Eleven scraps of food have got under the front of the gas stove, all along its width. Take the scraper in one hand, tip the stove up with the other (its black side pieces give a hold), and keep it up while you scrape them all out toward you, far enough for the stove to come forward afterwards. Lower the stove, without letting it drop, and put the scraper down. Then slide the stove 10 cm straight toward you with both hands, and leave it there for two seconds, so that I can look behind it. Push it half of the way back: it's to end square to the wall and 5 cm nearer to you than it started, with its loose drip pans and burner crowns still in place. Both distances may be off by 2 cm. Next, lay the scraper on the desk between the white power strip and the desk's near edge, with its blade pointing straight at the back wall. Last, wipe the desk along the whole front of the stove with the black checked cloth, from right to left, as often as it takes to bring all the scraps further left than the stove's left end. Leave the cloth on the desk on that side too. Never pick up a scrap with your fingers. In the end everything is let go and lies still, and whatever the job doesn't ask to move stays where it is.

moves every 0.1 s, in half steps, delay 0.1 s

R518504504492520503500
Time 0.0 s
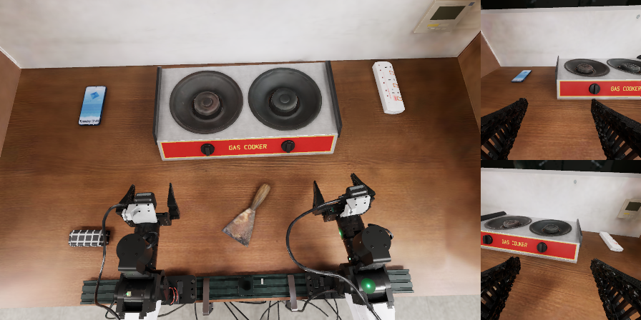C570 R563683305481510598598497519093 L446685301495514599600503504094

R537510507485542509500
R515510507472552516493
R495496506466556523493
R461482506459552530491
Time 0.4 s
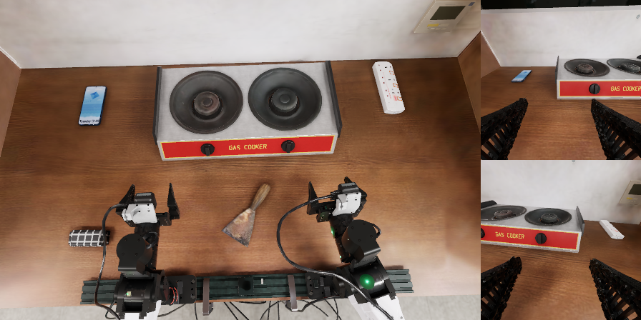C570 R559690305488526596599500513088 L446685301495514599600503504094

R443480511457550536494
R422486513452550542491
R411492512450548544493
R405496509448548543491
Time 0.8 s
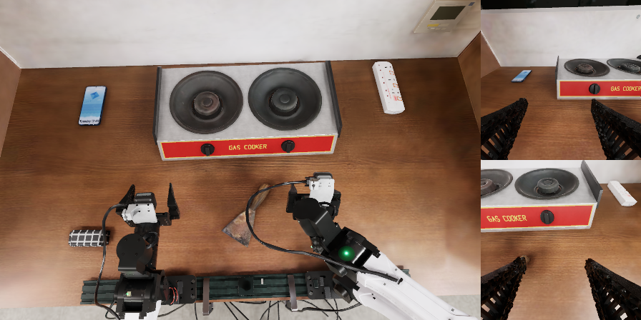C570 R547696303501561579600504496077 L446685301495514599600503504094

R399502505444548541494
R395504502442546541491
R392510500440544539494
R398512499441542533492
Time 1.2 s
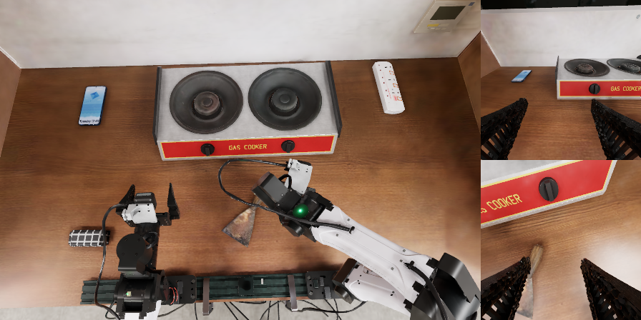C570 R534700303511585551596505472065 L446685301495514599600503504094

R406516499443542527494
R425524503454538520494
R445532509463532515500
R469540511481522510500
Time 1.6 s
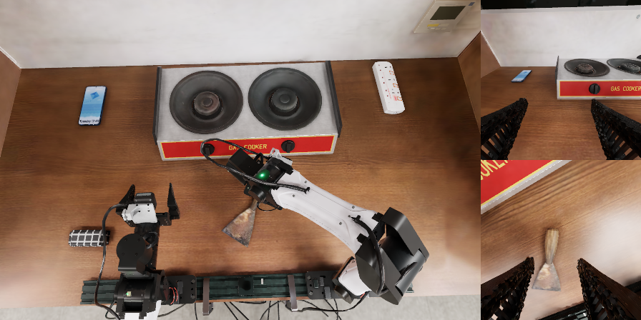C570 R523705302511597523590500456057 L446685301495514599600503504094

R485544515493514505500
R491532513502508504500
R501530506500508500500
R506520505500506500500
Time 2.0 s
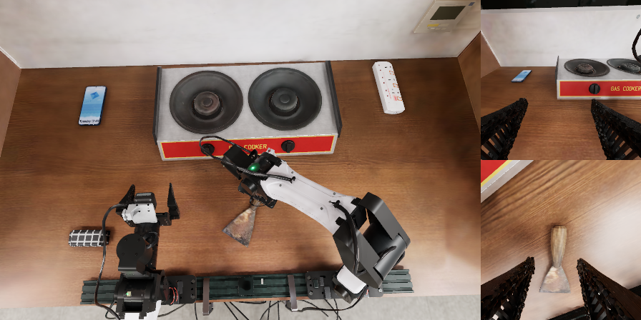C570 R518712303509599515587500450055 L446685301495514599600503504094

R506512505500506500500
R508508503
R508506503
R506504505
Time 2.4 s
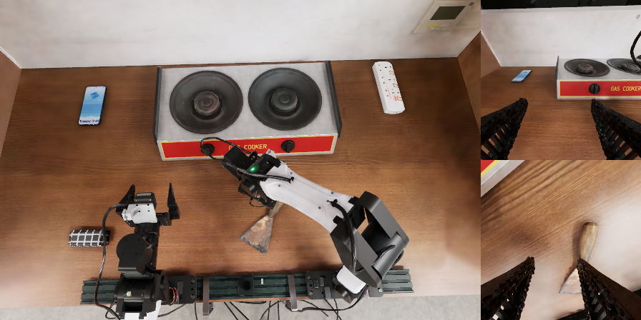C570 R518713303509599515587500450055 L446685301495514599600503504094

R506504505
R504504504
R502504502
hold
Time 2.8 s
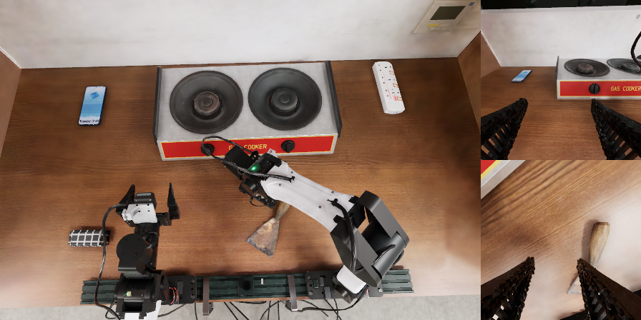C570 R519714303509599515586500448055 L446685301495514599600503504094

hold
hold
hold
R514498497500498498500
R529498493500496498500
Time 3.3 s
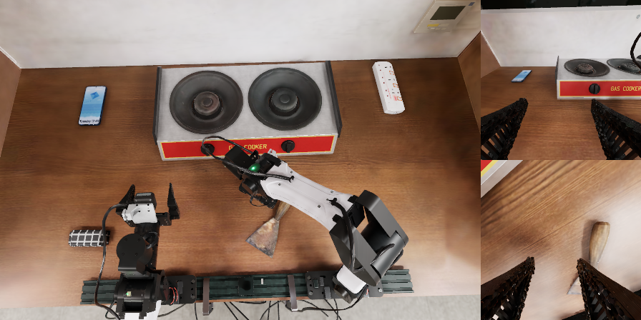C570 R519714303509599514585500448055 L446685301495514599600503504094

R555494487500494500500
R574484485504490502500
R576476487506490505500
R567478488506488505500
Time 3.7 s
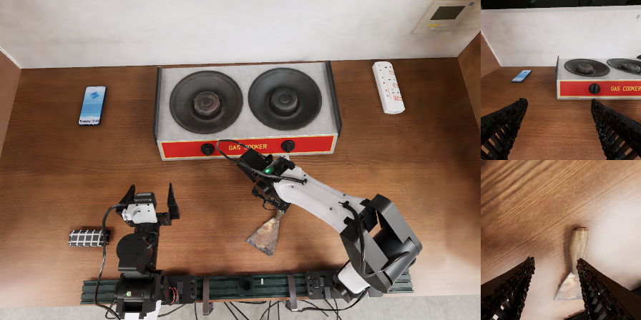C570 R530716300512599512584497446055 L446685301495514599600503504094

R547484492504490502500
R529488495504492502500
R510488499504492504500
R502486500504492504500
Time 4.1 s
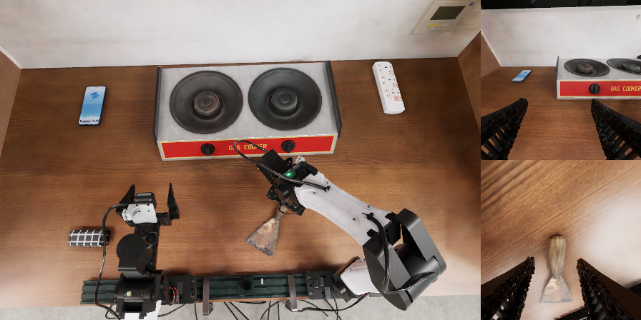C570 R538715298511599513584497446055 L446685301495514599600503504094

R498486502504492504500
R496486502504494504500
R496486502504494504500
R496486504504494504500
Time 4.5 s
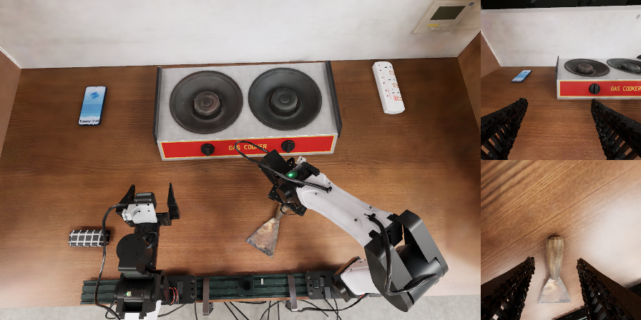C570 R539715298511599513585497447055 L446685301495514599600503504094

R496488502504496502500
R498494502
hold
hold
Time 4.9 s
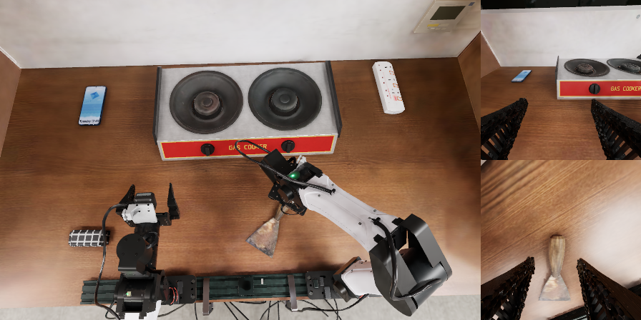C570 R539714299509599514586499449055 L446685301495514599600503504094

hold
R495516491498500498500
R492532483496502496500
R494554481494506495500
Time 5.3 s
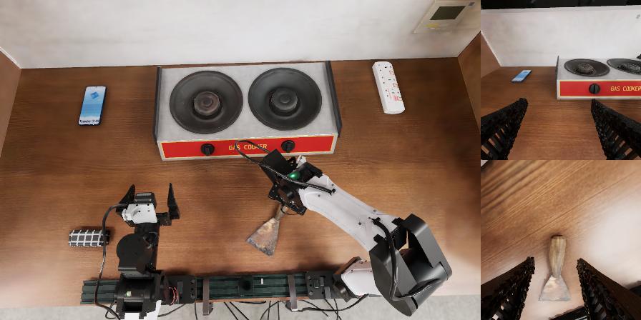C570 R538714299509599515586500449055 L446685301495514599600503504094

R494570479494508495500
R497562486494506495495
R501546492496504496495
R500524498498502498481
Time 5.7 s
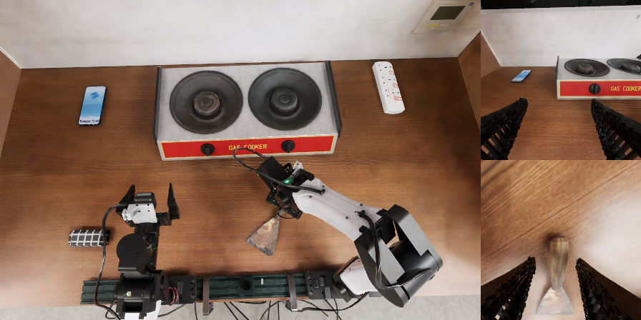C570 R537722298509599514585500448052 L446685301495514599600503504094

R504516496498502498483
R506510497498502498475
R506508497498502498482
R504508496498502498471
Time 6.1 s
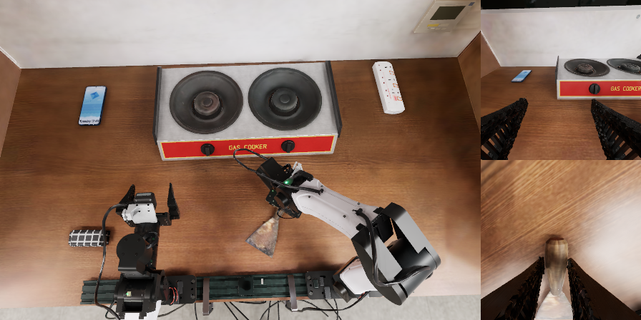C570 R537724298508599515585501448030 L446685301495514599600503504094

R504508496498502498471
R504508496498502498471
R504508496
R504508496
R504508496
R504506496
R504506496
R504506496
R504506496
R504506496
R504506496
R504506496
R504506496
R504506496
R492484503500492500490
R477460512502484504490
R467442513502458504490
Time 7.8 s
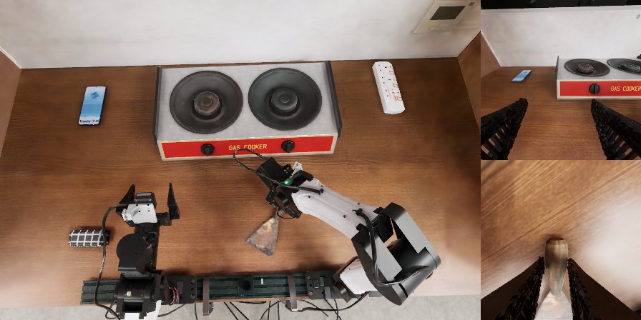C570 R537724298508599515585501448029 L446686301495514599600503504094

R454426516505436509490
R440434525507410513490
R432448524507392511490
R428462521505380509490
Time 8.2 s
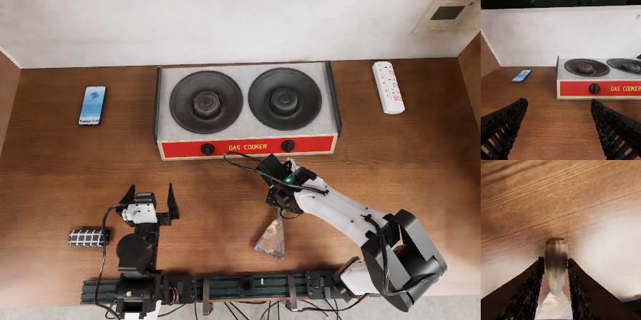C570 R535718298505599514597499474029 L446686301495514599600503504094

R426466519505374509490
R424468519505372509490
R424474515505370509490
R427480509505368509490
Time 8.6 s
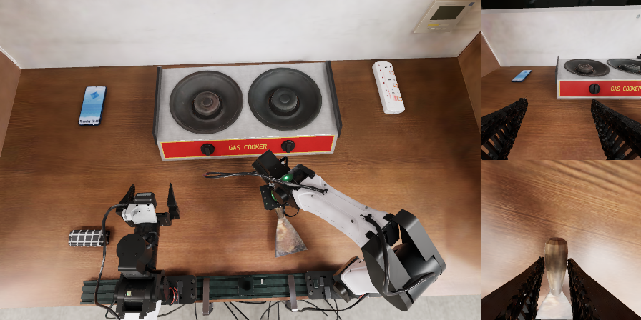C570 R529716300496599514597500523029 L446686301495514599600503504094

R425480505505368509490
R425482503505368509490
R424484501505368511490
R428488497505368511490
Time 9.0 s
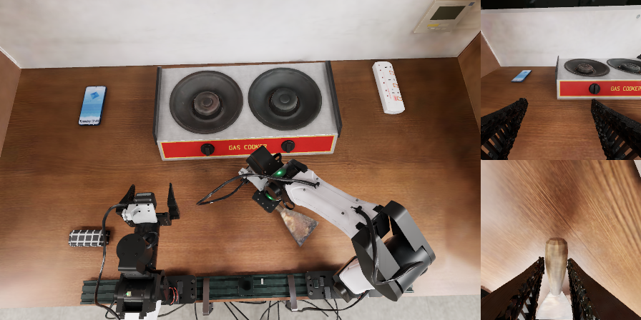C570 R521717302488599508561501579029 L446686301495514599600503504094

R428490493505370511490
R430492492505372511490
R432492494505376511490
R438496498505392511490
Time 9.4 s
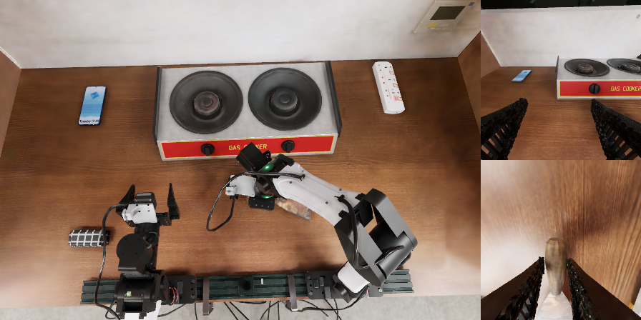C570 R513719301485599498505503600029 L446686301495514599600503504094

R444500503505408511490
R466514495501436506490
R485526489498460502490
R489522493498480504490
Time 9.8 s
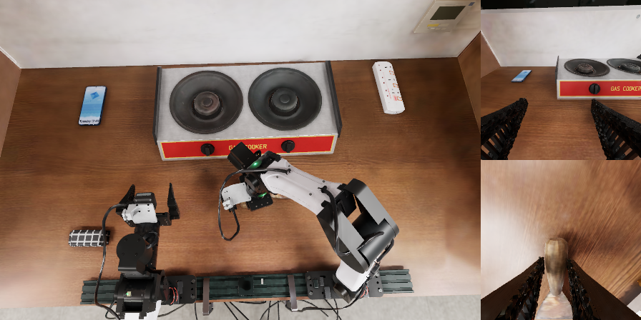C570 R509723300487599492465503594029 L446686301495514599600503504094

R486518495500492504490
R491514493498494504490
R499512492
R503510492
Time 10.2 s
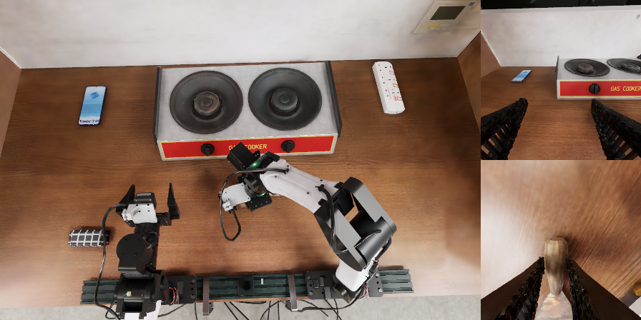C570 R508724301485599493462501592029 L446686301495514599600503504094

R503510492498494498490
R501510490498494500514
R501510490498494498508
R503508490498494498506
R498502496
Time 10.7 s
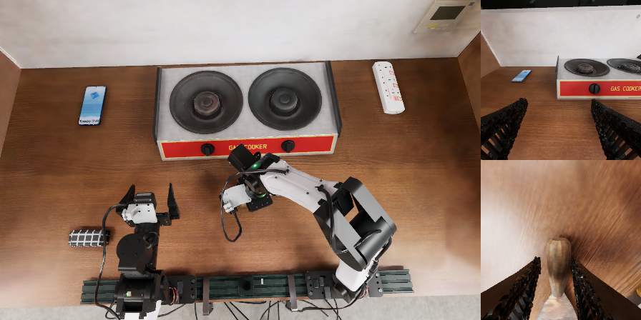C570 R508725300485599493461501592038 L446686301495514599600503504094

hold
hold
hold
R496498500500500502517
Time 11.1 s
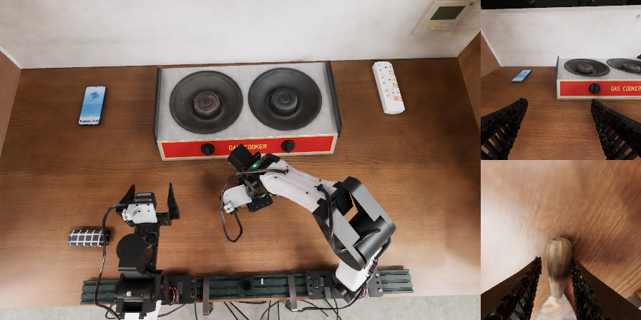C570 R509725300485599492460501591037 L446686301495514599600503504094

R496498500500500502517
R496498500500500502508
hold
hold
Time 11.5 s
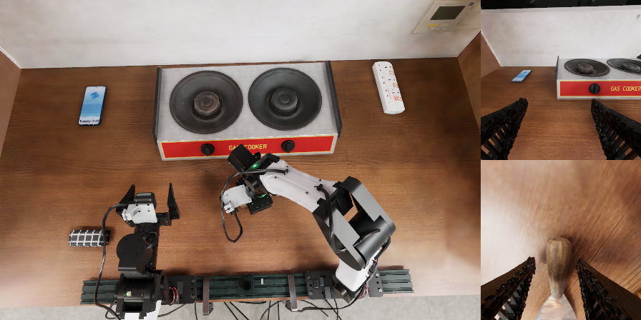C570 R509725300485599492459501591053 L446686301495514599600503504094

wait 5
R496484502
R496472504500502502500
R499440508504510504500
R501408516507520511500
R529386529514550519500 L502500500
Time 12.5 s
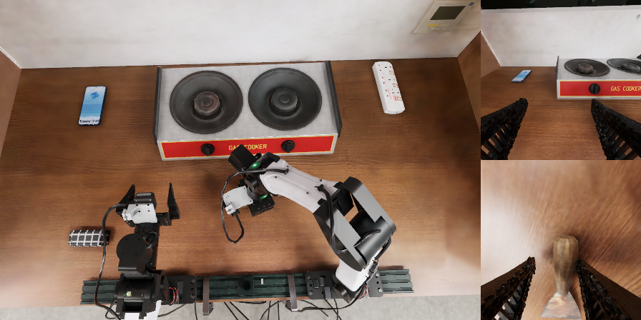C570 R511723298488599489460506592053 L446686301495514599600503504094

R556378541522576528500 L504502500500502500500
R594390543519596530500 L520508502496512502500
R611408534513602529500 L538512503492522503500
R611420536511604529500 L580522507486544505500
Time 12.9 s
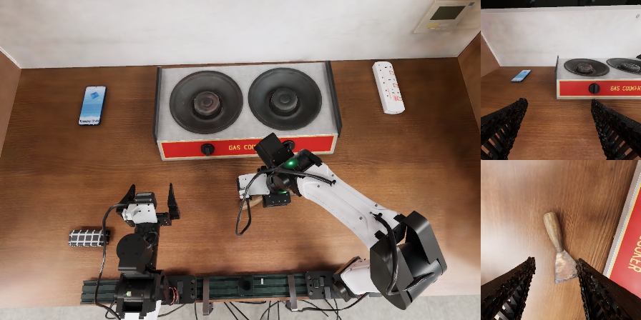C570 R519706302475597504487493599053 L446686301496514599600503504094

R609426538511604529500 L614524508483562507500
R606436546511602529500 L638520507485576509500
R608444552511600529500 L644516503485582509500
R609458564509596529500 L647510497487584509493
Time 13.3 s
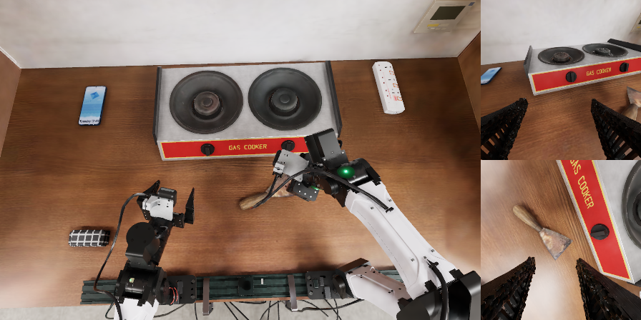C570 R538693309469591528540486591053 L460692302520525595598504478094

R608468572510594527500 L647502491491584507493
R605482586510592527493 L646498485495584506487
R604490596508592527493 L642502481496584504490
R607500608508590525492 L635510476494580503484
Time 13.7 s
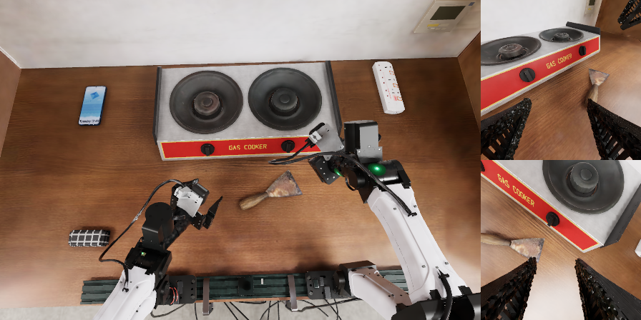C570 R557687324477583551582489556049 L484700301558539571577501436081

R608498618510590523495 L631516474494578503488
R598492619514580517495 L606526482498562502489
R588496611515568515500 L581538489500548500494
R563516584511546509500 L549544494502528498500
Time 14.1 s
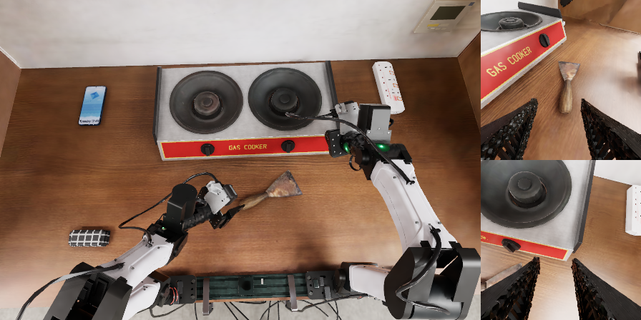C570 R569690339487580559597498524041 L501706298576546545553496415065

R540532564510528505500 L528544501504516498500
R526528543506518501500 L516526503506508497500
R524524528504514498500 L510520497504506496500
R522514518504512498500 L509506495504506496500
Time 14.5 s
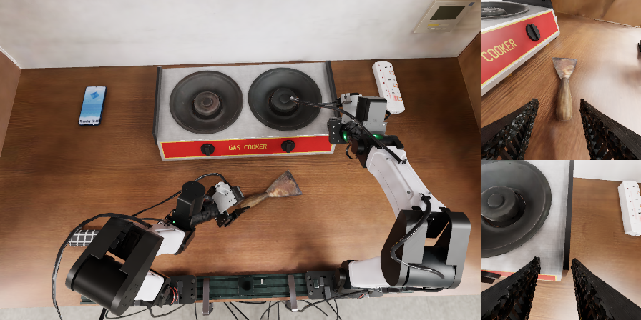C570 R574697351493576564600502509040 L506714299580545539545497411063

R521510514504510498500 L507502491502506498500
R520508506502510498500 L509498491502506498500
R520510502500510498500 L509496493502506498500
R520508500498510498500 L509496493502506498500
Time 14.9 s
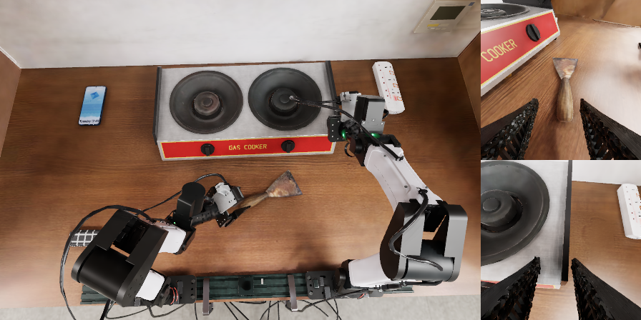C570 R574698354493575566600501509040 L506715299580545540545498411063

R520508498498510498500 L507498493502506498500
R520506498498510498500 L507498493502506498500
R520506498498510498500 L507498493502506500500
R518506498500510498500 L505500494
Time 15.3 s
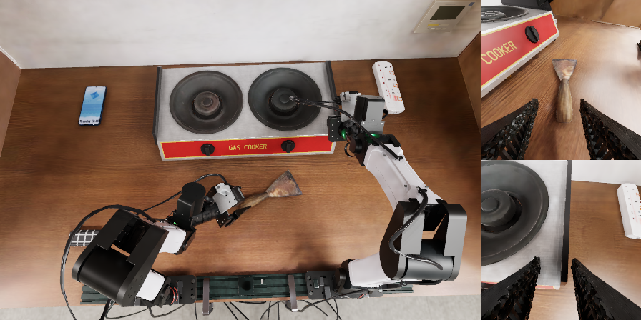C570 R574698354494575566600501508040 L506715299581544539544498410063

R514504497500508500500 L502500496
R508504499
hold
hold
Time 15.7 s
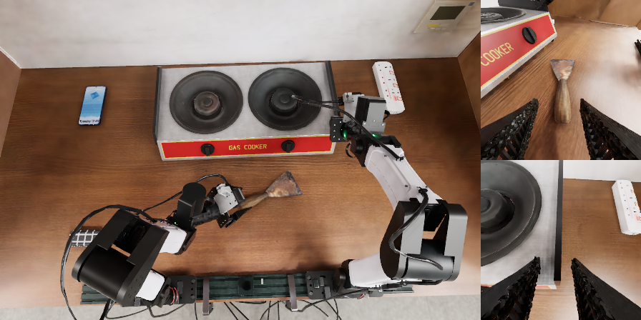C570 R576699353496575566600501504040 L507714298582543538543499410063

hold
hold
hold
L503512506498498500500
L507526513494496499500
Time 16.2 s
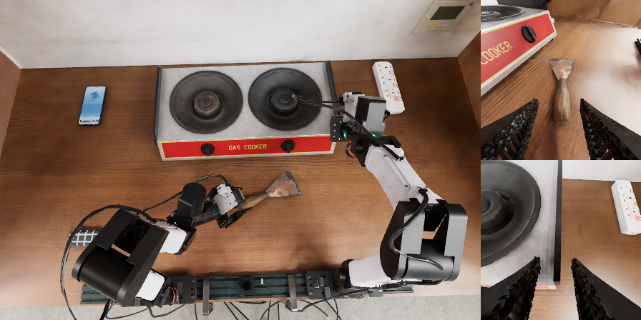C570 R576699353497575566600501504040 L507715298582544537542499409063

L513548513496496500489
L519556514500496498489
R496500500500498500488 L513546515500496498495
R492500499500498500488 L500534518498494498500
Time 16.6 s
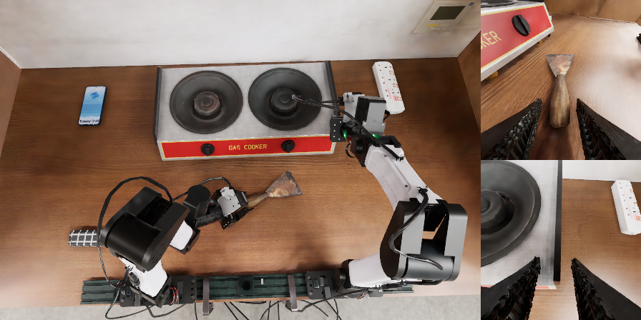C570 R576699353497575566600501504037 L509722298583543536540499409053

R492500499500498500494 L498510522502492498483
R492500499 L498500520502492498483
R492498499500498500485 L498496518502494498473
R492498501500498500485 L496496518500492498481
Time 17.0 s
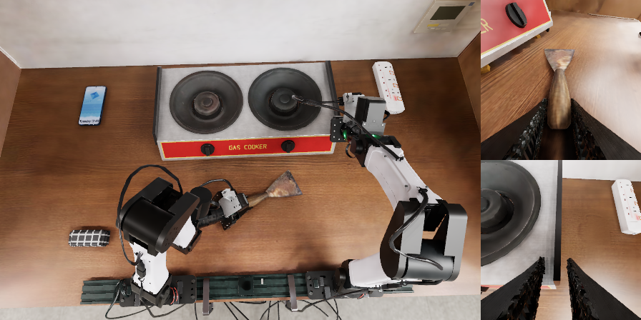C570 R576699353497575566600501504024 L509725298583543536540498408034

R492498501500498500480 L496496518500492498471
R492498501500498500486 L496496518500494498471
R494498501500498500493 L497496516502494498471
R496498502500500500493 L499498514
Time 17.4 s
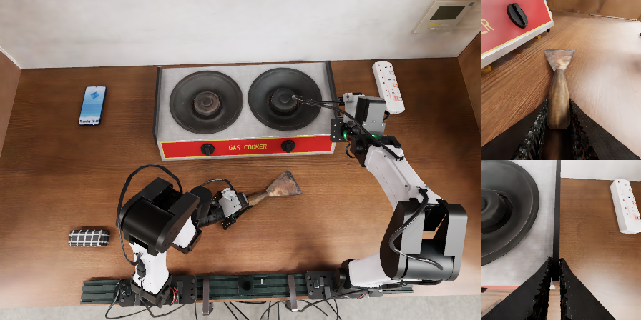C570 R577699353498575566600500503008 L509725298583543536541498409030

R496498502500500500493 L497500510
R494498501 L497500506
R494498501 L498498504
R494498501 L498498496
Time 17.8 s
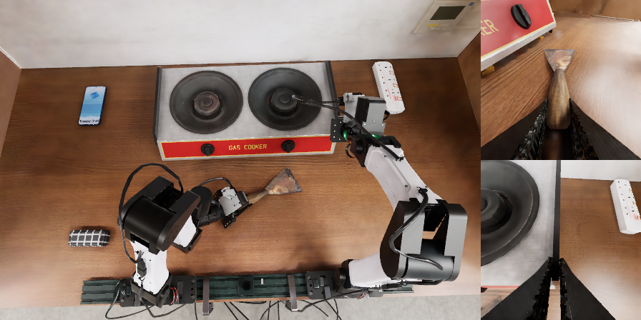C570 R577699353498575566600500503008 L509725299582543538542499409030

R494496501 L501498490500502500490
R495488510 L501488486
R495478516 L502478482500504498490
R494466524 L501454484502504496490
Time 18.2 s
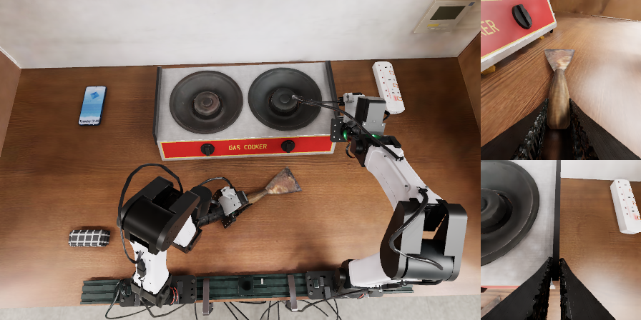C570 R577699353498576566600500503008 L509724300582543538543499410030

R495454530502498500493 L501440484505504494490
R495448532504498500493 L501448484503504494490
R495444534508498501493 L501466484
R495444534512500501493 L500490482496504500490
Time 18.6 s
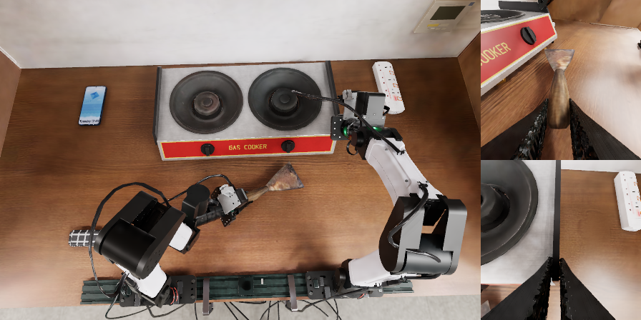C570 R577699353498580561600500503008 L509717300583540539543500410030

R495444534514500501493 L500496480496506500490
R497444534516500501493 L502494482
R495444534516500501493 L501494484
R495444534518500502493 L501494484
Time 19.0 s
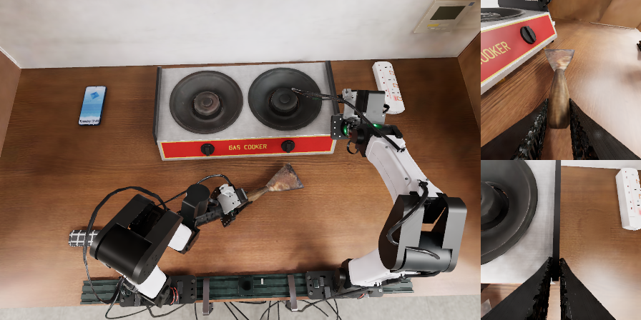C570 R577699353498581558600500503008 L509717299583541539543499410030

R497444534518500502493 L501496486
R495446534518500502493 L501498490
R495446530516500501493 L501500494
R495446530516500501493 L500500496
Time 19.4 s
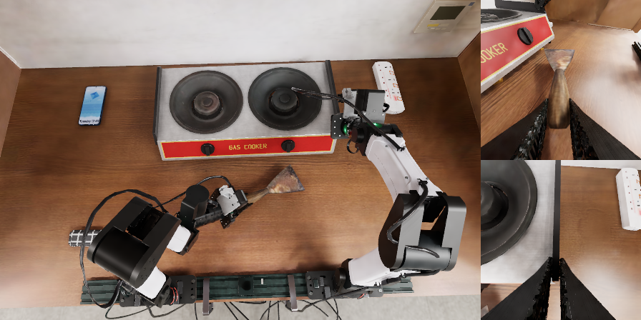C570 R577699353498581558600500503008 L509716298584540537541498409030

R495446530518500502493
R495446528518500502493
R496448526518500502493
R496448526516500501493
R498466518504500500493 L491480507505492507490
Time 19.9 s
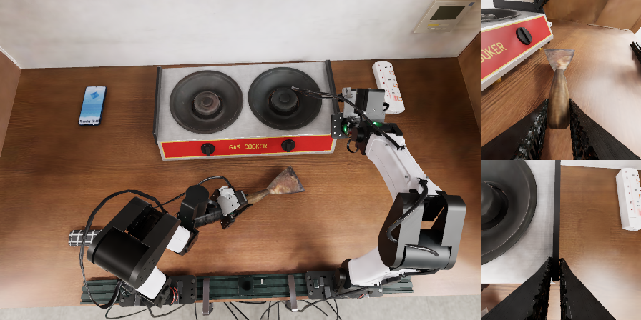C570 R577699354498582558600500504008 L509716297584540536541498409030

R501486510494500499493 L482458516509484511490
R499482512490502501493 L466438517508472517490
R499476514486502503493 L450438516504464522490
R498468518486500501493 L433442506500456524490
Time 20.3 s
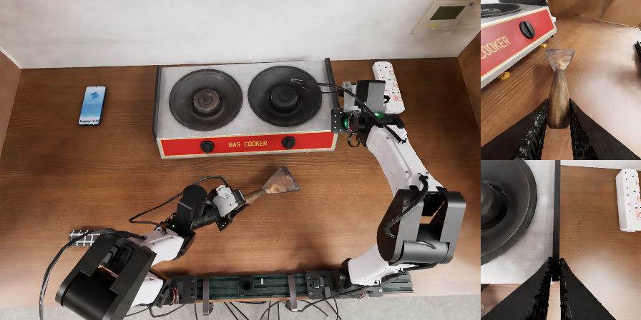C570 R577697355499584555600499504008 L506712296580546539545497411030

R498468520488500501493 L423442503496448524490
R498468522488500501493 L416442500494442520490
R498468522488500501493 L409438502497436514490
R498470524490500501493 L403440503497432510490
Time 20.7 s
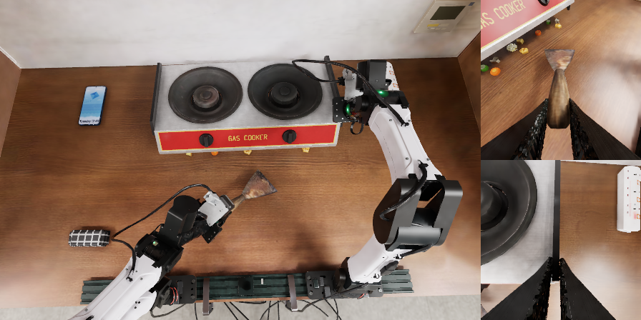C570 R577691359499589545600499503008 L491707289559565549565499424030

R498470524490500501493 L399446503497430508490
R498470524488500501493 L399454505497432506490
R498470524488502501493 L399456507498432504490
R498474518490502501493 L401458511498434502490
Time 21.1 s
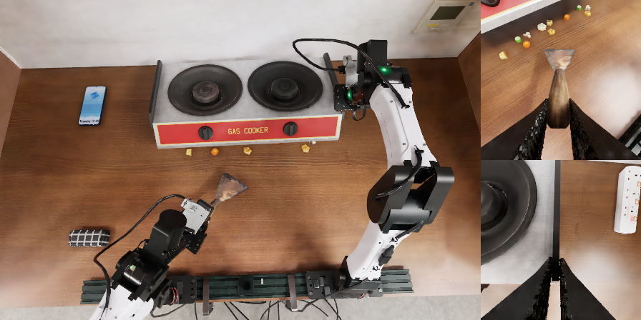C570 R577687363499593536600499504008 L477703283539572558584499445030

R497478510492502501493 L404462513498436502490
R498484502 L412464516500442502490
R498490496 L420466517500448502490
R499494492 L430468518502456502490
